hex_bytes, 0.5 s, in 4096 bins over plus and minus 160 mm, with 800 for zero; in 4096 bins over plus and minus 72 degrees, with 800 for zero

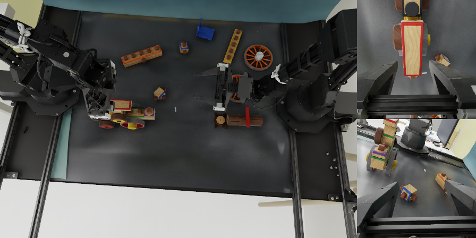R 68 673 305, -100 0 6, 6 -39 92, 63. L -185 605 230, 3 100 1, 2 -2 100, 43. Camera 811, 1 96 27, 100 -1 0

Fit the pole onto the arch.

78184D8457F97AA85528A7FD805802800800800566
